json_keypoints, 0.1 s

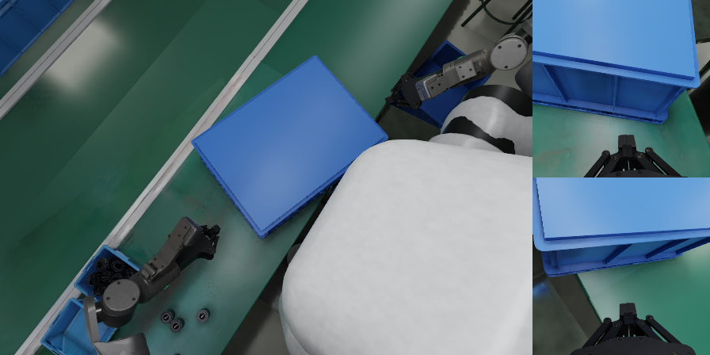R 98 -437 144, 53 41 -74, 83 -43 36, 0. L 267 82 139, -15 -77 -62, -99 10 11, 0. Camera 147 50 889, 12 -18 -98, -82 -57 0
{"right": {"points": [34.1, -486.6, 233.0, 89.8, -433.1, 140.6, 106.4, -441.7, 147.8]}, "left": {"points": [285.0, 174.8, 213.0, 257.4, 83.3, 139.9, 277.2, 81.2, 137.7]}}

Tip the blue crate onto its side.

{"right": {"points": [34.6, -483.0, 220.2, 90.4, -429.7, 127.7, 106.9, -438.3, 134.9]}, "left": {"points": [283.3, 170.2, 200.9, 256.1, 78.7, 127.4, 275.9, 76.6, 125.4]}}
